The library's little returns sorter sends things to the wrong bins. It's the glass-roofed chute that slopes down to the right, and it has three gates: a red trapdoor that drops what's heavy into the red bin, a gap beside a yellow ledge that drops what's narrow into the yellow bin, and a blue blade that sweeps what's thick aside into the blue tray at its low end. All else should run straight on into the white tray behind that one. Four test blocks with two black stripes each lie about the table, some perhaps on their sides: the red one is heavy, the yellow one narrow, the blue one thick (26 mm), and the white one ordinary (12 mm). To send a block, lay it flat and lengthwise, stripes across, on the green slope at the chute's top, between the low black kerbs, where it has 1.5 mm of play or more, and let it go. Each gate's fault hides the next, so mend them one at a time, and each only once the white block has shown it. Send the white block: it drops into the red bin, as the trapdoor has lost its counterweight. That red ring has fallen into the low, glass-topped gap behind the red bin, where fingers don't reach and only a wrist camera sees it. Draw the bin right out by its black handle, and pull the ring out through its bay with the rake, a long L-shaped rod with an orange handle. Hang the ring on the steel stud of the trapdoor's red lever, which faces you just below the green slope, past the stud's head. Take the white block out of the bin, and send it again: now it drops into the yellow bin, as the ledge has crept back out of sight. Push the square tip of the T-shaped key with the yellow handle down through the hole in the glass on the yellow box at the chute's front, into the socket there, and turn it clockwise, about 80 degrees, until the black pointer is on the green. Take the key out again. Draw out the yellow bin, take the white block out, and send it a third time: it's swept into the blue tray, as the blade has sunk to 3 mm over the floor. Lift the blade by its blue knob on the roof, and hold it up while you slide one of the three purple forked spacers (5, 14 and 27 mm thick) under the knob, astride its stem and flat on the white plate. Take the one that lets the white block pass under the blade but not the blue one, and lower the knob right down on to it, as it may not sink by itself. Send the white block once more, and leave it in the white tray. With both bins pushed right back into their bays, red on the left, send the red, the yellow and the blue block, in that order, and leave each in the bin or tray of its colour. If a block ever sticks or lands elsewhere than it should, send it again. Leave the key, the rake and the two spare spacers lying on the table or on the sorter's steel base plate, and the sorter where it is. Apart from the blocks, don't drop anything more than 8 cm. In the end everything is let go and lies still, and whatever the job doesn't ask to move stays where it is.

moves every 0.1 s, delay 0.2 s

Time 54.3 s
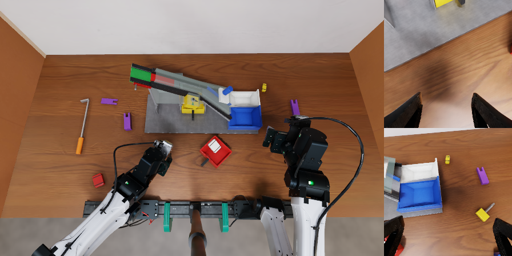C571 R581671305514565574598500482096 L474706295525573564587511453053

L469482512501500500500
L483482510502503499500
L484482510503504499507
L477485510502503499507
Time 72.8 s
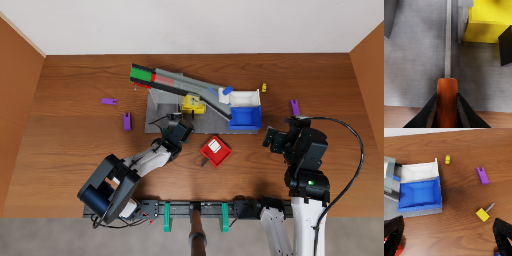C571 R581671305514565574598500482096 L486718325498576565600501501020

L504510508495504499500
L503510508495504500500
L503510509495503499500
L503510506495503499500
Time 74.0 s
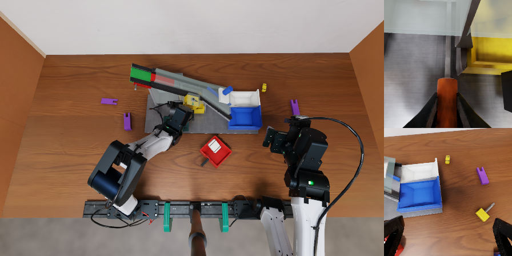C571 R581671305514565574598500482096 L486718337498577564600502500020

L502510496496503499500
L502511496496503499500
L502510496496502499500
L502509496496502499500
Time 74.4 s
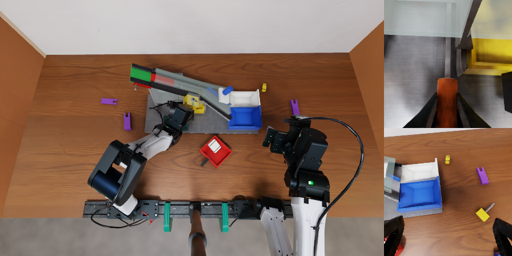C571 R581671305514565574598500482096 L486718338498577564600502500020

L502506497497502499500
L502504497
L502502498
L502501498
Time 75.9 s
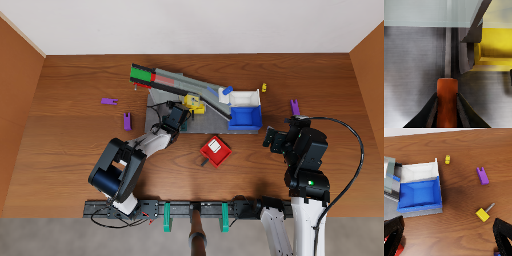C571 R581671305514565574598500482096 L484721337502580560600500496020

L483494498
L489493498
L493493492502498500500
L493493486
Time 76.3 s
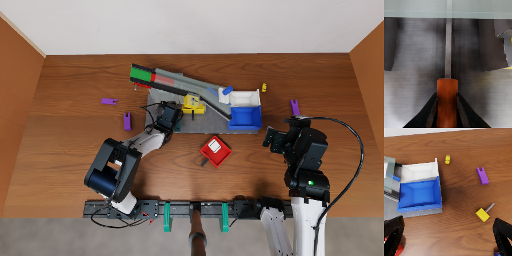C571 R581671305514565574598500482096 L479722337501581559600501496020

L494493479501498499500
L494493474
L496494469501498499500
L498494464500498499500
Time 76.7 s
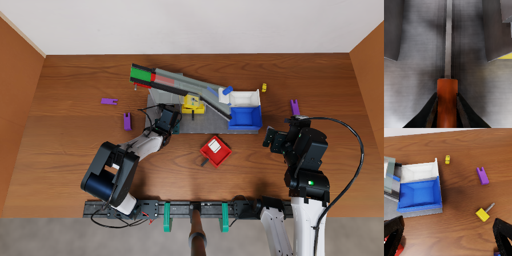C571 R581671305514565574598500482096 L477722333501582558600502496020

L498495462
L497495461500497500500
L496496461500496500500
L495496462501496500500
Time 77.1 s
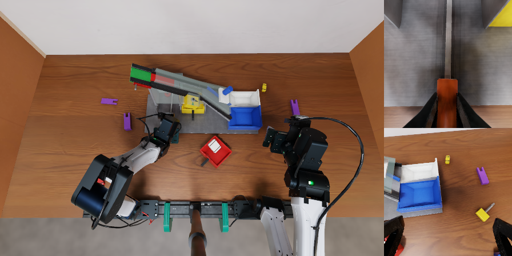C571 R581671305514565574598500482096 L477722322503583556600500495020

L494497462501495500500
L494498462501495501500
L494498463501495500500
L493498463501495500500
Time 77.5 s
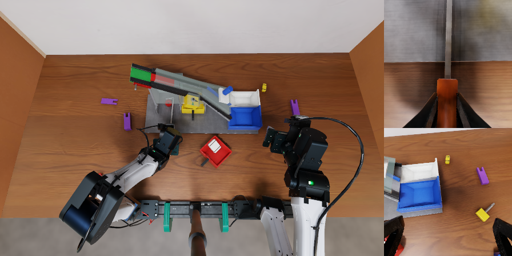C571 R581671305514565574598500482096 L477721309503585553600501494020

L492498464502495500500
L492499466502495500500
L492499478503494500500
L492499482503494500500
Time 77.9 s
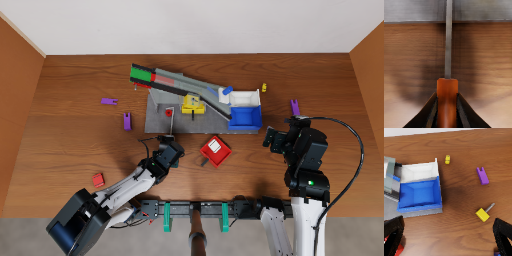C571 R581671305514565574598500482096 L477721296503586551600501493020

L492499483503494500500
L491499482503495500500
L492500486503495500500
L492500489503495500500
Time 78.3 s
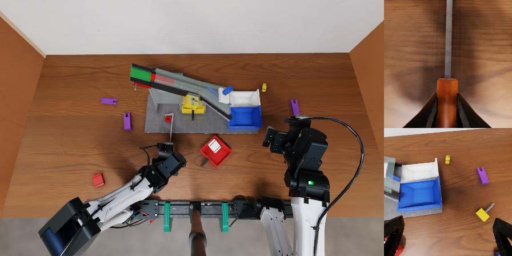C571 R581671305514565574598500482096 L477721289502587550600501494020

L492500491503495500500
L492500491503496500500
L492500492503496500500
L492500492503496500500
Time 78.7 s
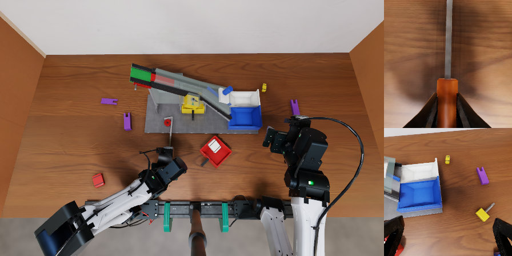C571 R581671305514565574598500482096 L477721285502587549600501495020

L492500492503496501500
L492501495503497501500
L493501498504497500500
L493501499504497500500
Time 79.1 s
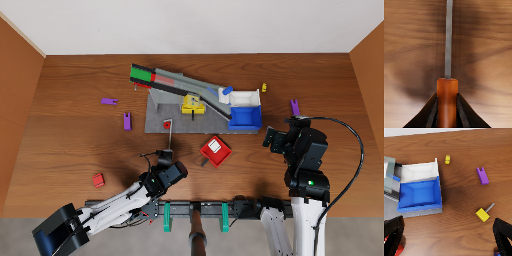C571 R581671305514565574598500482096 L477721282502588548600501495020

L493500500504497500500
L493500500503497501500
L493500500503497501500
L494500501503497501500
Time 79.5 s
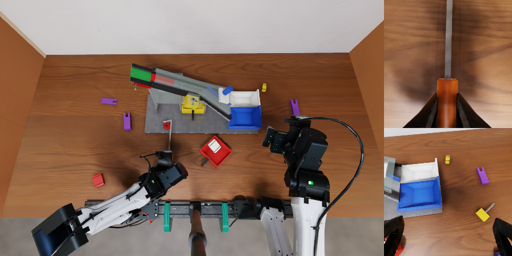C571 R581671305514565574598500482096 L476721281502587549600500496020

L495499502503498501500
L497498502
L499498502
hold
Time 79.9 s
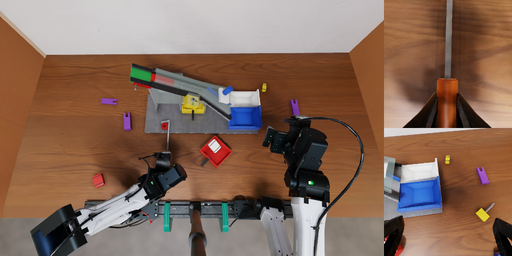C571 R581671305514565574598500482096 L475721281500587550600501498020

hold
hold
hold
hold
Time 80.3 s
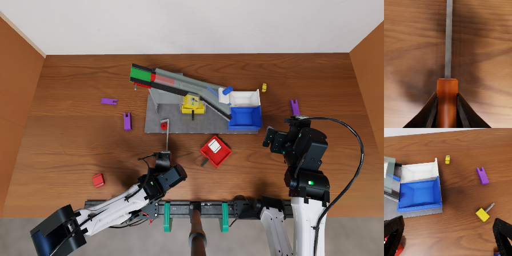C571 R581671305514565574598500482096 L475721281500586551600501499020

hold
L503500502500500500490
L504500505
L506498508
L507494510501501499490
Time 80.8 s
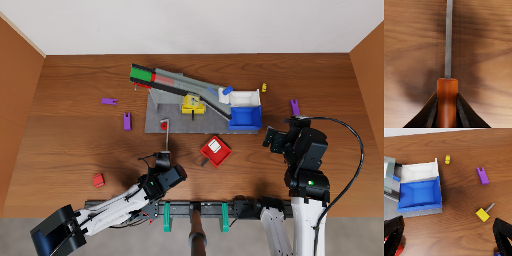C571 R581671305514565574598500482096 L475721282499586551600502499020

L508485512503501498490
L509476515506500497490
L501466516507498497490
L491460517508495498490
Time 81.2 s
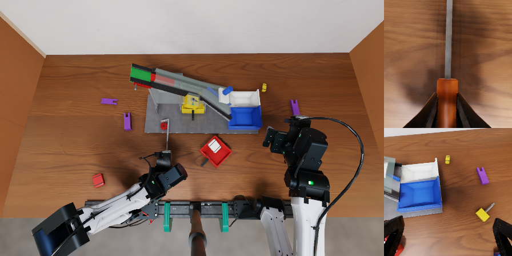C571 R581671305514565574598500482096 L475721282498586551600503498020

L481451517507492498490
L475444517505490498490
L475435517505490497490
L477431515504491496490
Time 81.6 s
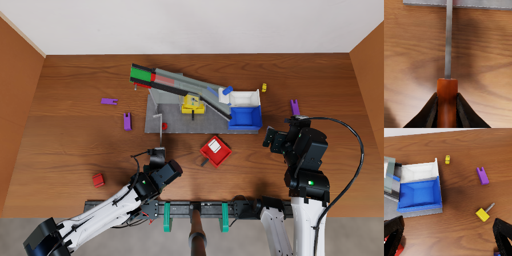C571 R581671305514565574598500482096 L468710284494584554600504505020

L480430513503493496490
L482431511503494496490
L482432510502495496490
L480433510502495496490
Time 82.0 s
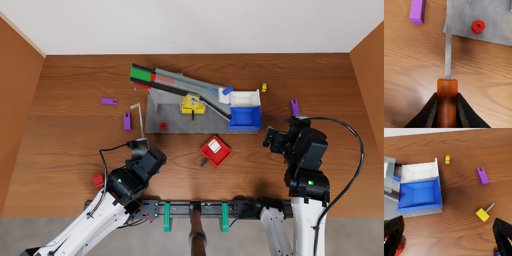C571 R581671305514565574598500482096 L458689287486583555598504519020

L475443510501494496490
L471454510501493497490
L472484509499494498490
L475506509499496498490
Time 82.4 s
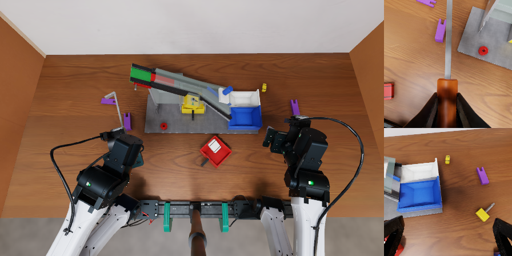C571 R581671305514565574598500482096 L449670289482581555596501530020

L484513507
L490527503497501498490
L493534504499502497490
L492540503499500497490
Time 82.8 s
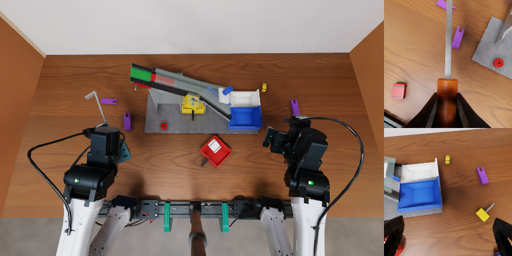C571 R581671305514565574598500482096 L437670292474582552591503541020

L496527502499501497490
L497527502499501497490
L496531504
L494540503500500497490
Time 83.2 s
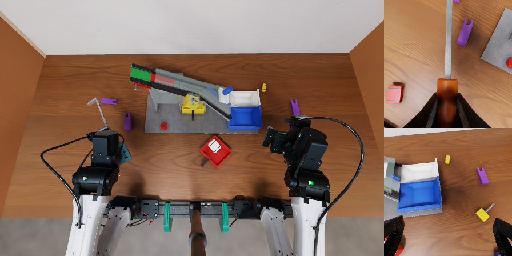C571 R581671305514565574598500482096 L434681292473582550590503543020

L498529501499501497490
L498528502499501497490
L497531504
L495540503500500498490
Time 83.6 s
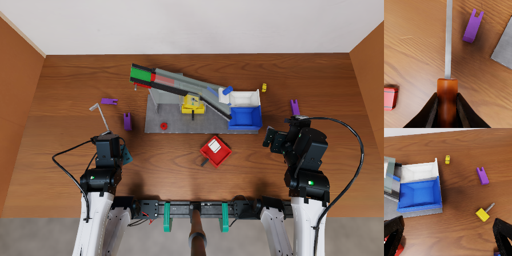C571 R581671305514565574598500482096 L431692293472582549589503545020

L498530500
L499529501499500497490
L497533504
L496538502499500497490
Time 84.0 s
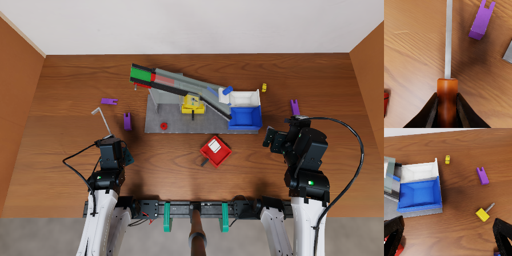C571 R581671305514565574598500482096 L429703293471582550588502547020

L499532498497501497490
L500525500498501497490
L500521502500501497490
L500520502500501497490
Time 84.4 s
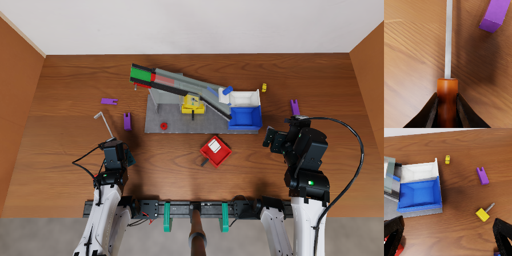C571 R581671305514565574598500482096 L428714293470582548587503549020

L501519500499501497490
L501515501500502497490
L502510501500502497490
L502509501500502497490
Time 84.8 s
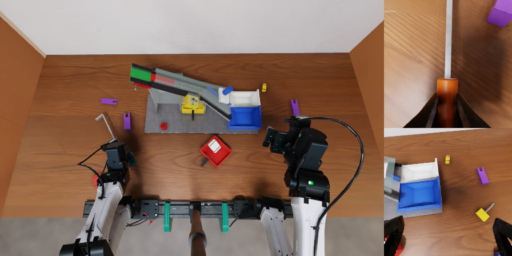C571 R581671305514565574598500482096 L427720294470582548587503550020

L503509502500502497490
L502510502500502497490
L502511501500502497490
L502509502500501497490
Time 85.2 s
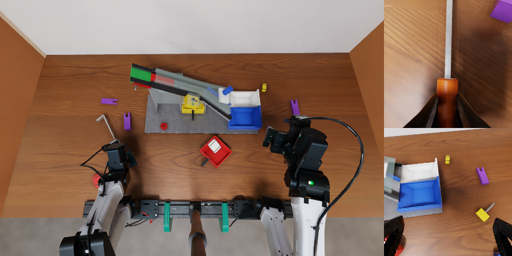C571 R581671305514565574598500482096 L427722294470582549587503549020

L503506501500501497490
L503503502500501497490
L503503501500502497490
L503503501500502497490
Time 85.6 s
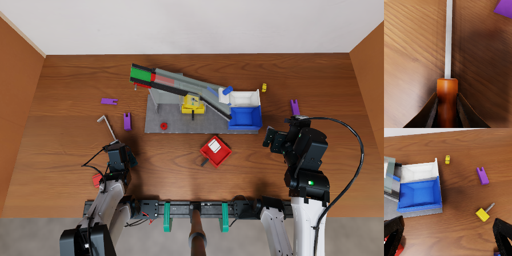C571 R581671305514565574598500482096 L426725294470582548587503549020

L503503501500502497490
L503503500500501497490
L503503500
L502503499
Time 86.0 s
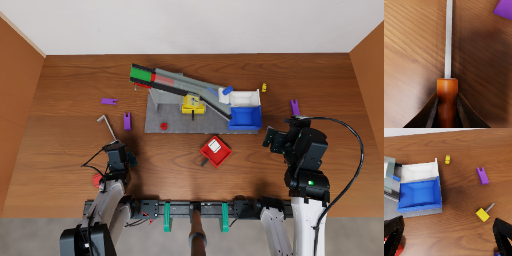C571 R581671305514565574598500482096 L426725294470582549587502549020

L502502499
L502503499
L502503499
L502503499
L502502498
L502502499
L502503498499501499520
L502503498499501499520
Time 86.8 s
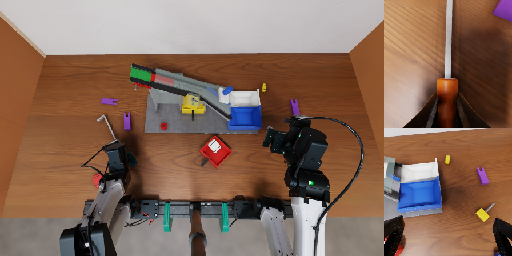C571 R581671305514565574598500482096 L426725294471582549587502549020

L502502499499501499513
hold
hold
hold
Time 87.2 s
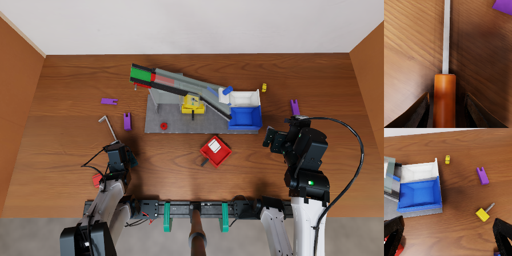C571 R581671305514565574598500482096 L427726294473583549587501548038

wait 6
L499498501
hold
hold
L500498502
L500498502
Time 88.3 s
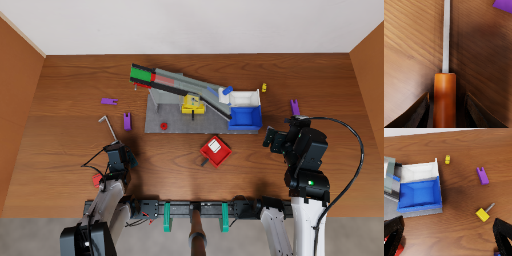C571 R581671305514565574598500482096 L427726294473583548588501548038

L500498502
L500498502
L505486502500501500500
L509473503500502500500
L521463516501506499506
L530460529501510499506
L534471532499510499510
L533482530497510499507
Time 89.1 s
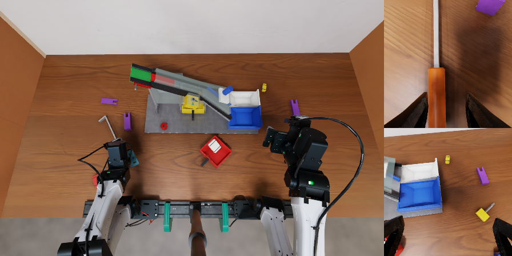C571 R581671305514565574598500482096 L430720293476585546590502544041

L531491526495509500500
L521495517496506500500
L523498518497506500506
L527502521496508499506
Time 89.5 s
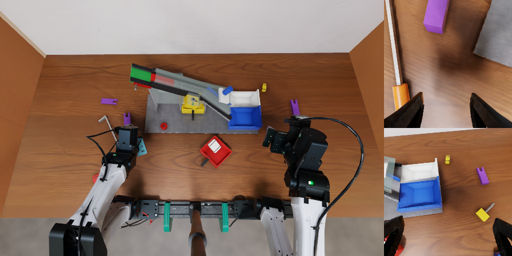C571 R581671305514565574598500482096 L443711305484588546596501530050

L534503526495511499500
L526503519496508499500
L528503519496509498500
L530505520495510498500
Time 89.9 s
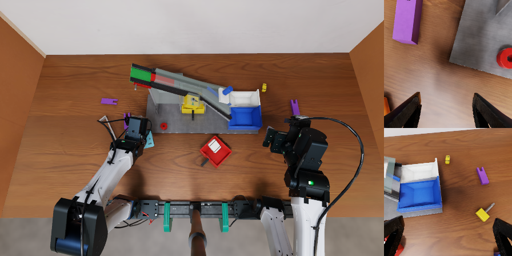C571 R581671305514565574598500482096 L450711311488589543597503522055

L534506521495512498500
L530506516495511498500
L525505513496510498500
L522504511496509499500
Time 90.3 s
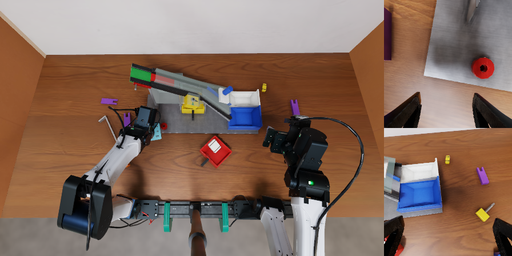C571 R581671305514565574598500482096 L458711319493591541599502513055

L521504509496508499500
L519504507497507499500
L516504505497506499500
L514505503497506499500
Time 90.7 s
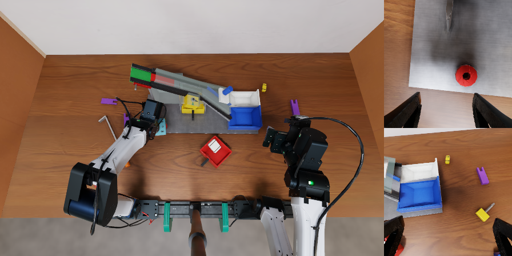C571 R581671305514565574598500482096 L464711324496592538600502505055

L514505503497505499500
L514505503497505499500
L514505503497505499500
L512505502498504499500
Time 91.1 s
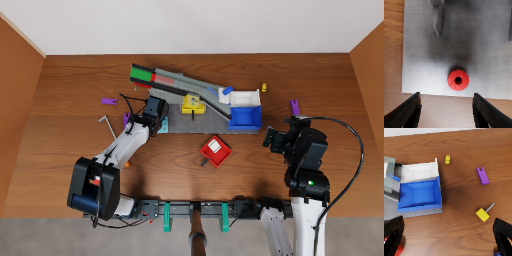C571 R581671305514565574598500482096 L466711326498593537600501502055

L510505500498504500500
L508505498498503500500
L507505498499503500500
L507505498
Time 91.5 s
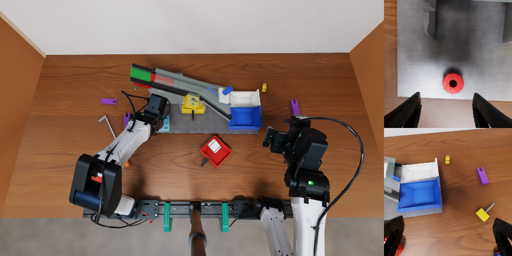C571 R581671305514565574598500482096 L468711328499593536600501500055

L507505498
L505505498
L503503499
hold
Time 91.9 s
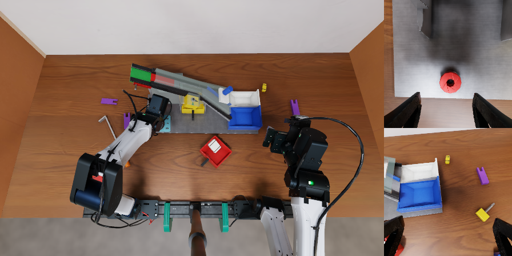C571 R581671305514565574598500482096 L469712327500594535600501498055

hold
hold
hold
hold
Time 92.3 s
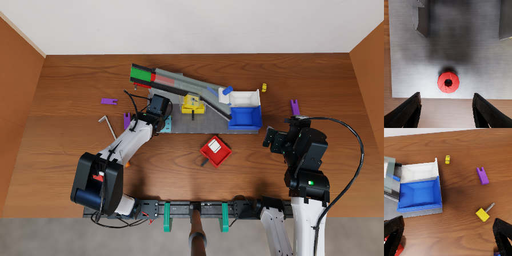C571 R581671305514565574598500482096 L470712327500594535600501497055

L500510499
L500517500499501500500
L499519496
L497521493496501501500
L497518494
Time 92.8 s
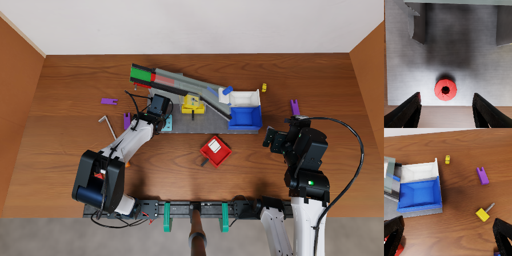C571 R581671305514565574598500482096 L471713329501593538600500497055

L497517495
L497516494
L497513494
L496512494
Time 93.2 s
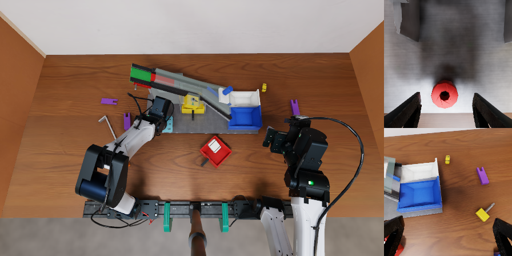C571 R581671305514565574598500482096 L471719329501593536600500496055

L497512494
L496514494
L496513494
L496510493
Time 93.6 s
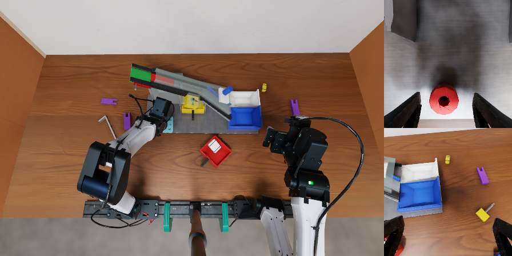C571 R581671305514565574598500482096 L471721330501593536600500496055

L496507494
L496505494
L496505494
L496505494
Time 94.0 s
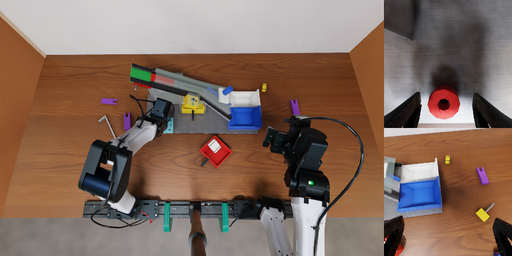C571 R581671305514565574598500482096 L471723330501593536600500496055

L497504496
L498502498
L498501499
L498501499
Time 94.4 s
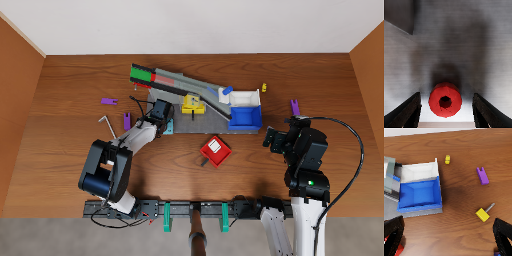C571 R581671305514565574598500482096 L471724328501594535600501496055

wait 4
L500500500500500500460
L500500500500500499460
L500500500500500500467
L500500500500500500469
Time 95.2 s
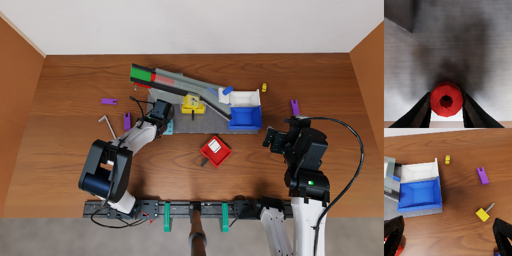C571 R581671305514565574598500482096 L471724328501594534600501496033

L500500500500500500469
L500500500500500500469
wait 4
L500487499501500499490
L500474499
L498463500506498496490
L499453508513495493490
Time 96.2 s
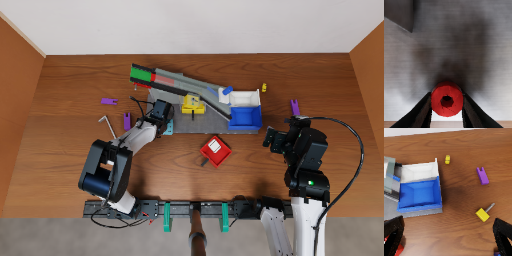C571 R581671305514565574598500482096 L470724327501595533600501496033

L497452513519492490490
L493460509520489488490
L491468505519487488490
L490470503519486487490
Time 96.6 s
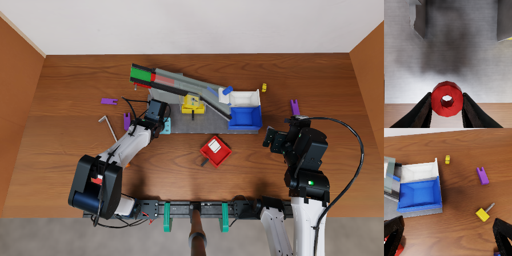C571 R581671305514565574598500482096 L470713328505590543600495498033

L491468504519486486490
L490467504519486486490
L490467505519486486490
L489468505520486486490
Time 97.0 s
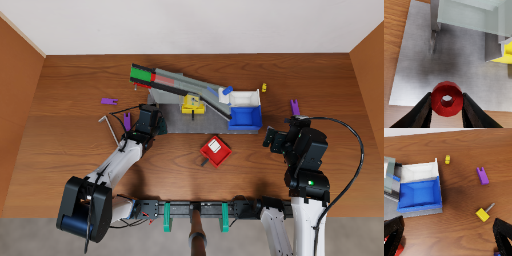C571 R581671305514565574598500482096 L467706328510578561598482507033

L488469504519486486490
L488469503519486486490
L487469503519485486490
L485469503519484486490
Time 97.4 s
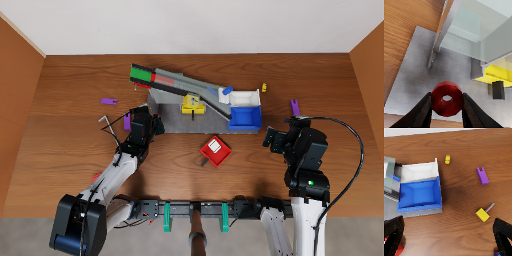C571 R581671305514565574598500482096 L466698330513562577593465512033

L483469503519483486490
L483469503519483486490
L483469503519483486490
L483469502519484486490
